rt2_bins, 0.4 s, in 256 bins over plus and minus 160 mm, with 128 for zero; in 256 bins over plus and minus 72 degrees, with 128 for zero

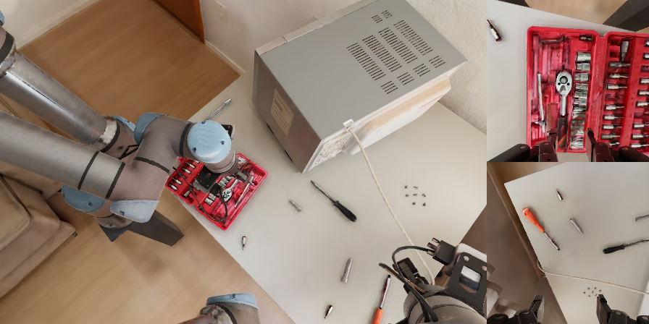R 362 -338 389, 40 -12 -91, 26 96 -1, 61. L 319 115 127, 17 5 -98, -23 97 0, 34. Camera 160 -116 928, 24 26 -93, 74 -67 0

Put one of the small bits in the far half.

0 101 182 71 133 136 85 155 116 198 217 128 128 128 3
